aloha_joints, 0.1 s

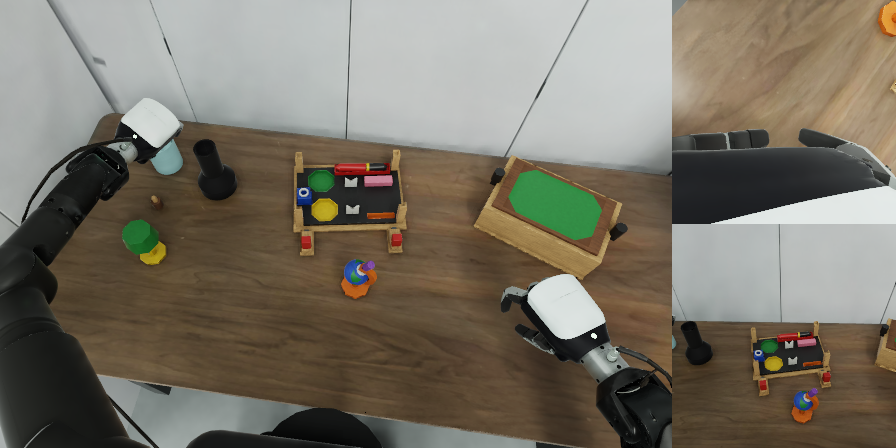R joints 13 -46 -8 -33 -37 -14 28, 307 -277 96, 3 36 -93, 74 62 26, 27, tips -55 130 169, -52 174 165, -39 119 98, -57 126 97, -77 128 95. L joints -49 54 -56 40 53 -7 5, 599 442 67, 16 21 -96, 83 -56 2, 77, tips 62 103 172, 57 202 163, 41 124 102, 57 127 101, 77 129 98. Camera 37 -9 846, 48 6 -88, 13 -99 0
[-0.854, 0.947, -0.985, 0.690, 0.928, -0.125, 0.082, 0.81, 0.062, 0.103, 0.172, 0.057, 0.202, 0.163, 0.041, 0.124, 0.102, 0.057, 0.127, 0.101, 0.077, 0.129, 0.098, 0.224, -0.810, -0.136, -0.572, -0.654, -0.249, 0.494, 0.28, -0.055, 0.130, 0.169, -0.052, 0.174, 0.165, -0.039, 0.119, 0.098, -0.057, 0.126, 0.097, -0.077, 0.128, 0.095]

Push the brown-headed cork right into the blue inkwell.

[-0.858, 1.002, -0.970, 0.575, 0.898, -0.109, -0.003, 0.85, 0.062, 0.103, 0.172, 0.057, 0.201, 0.163, 0.041, 0.124, 0.102, 0.057, 0.127, 0.100, 0.077, 0.129, 0.098, 0.224, -0.810, -0.136, -0.572, -0.654, -0.249, 0.494, 0.33, -0.055, 0.130, 0.169, -0.052, 0.173, 0.165, -0.039, 0.119, 0.098, -0.057, 0.126, 0.097, -0.077, 0.128, 0.095]
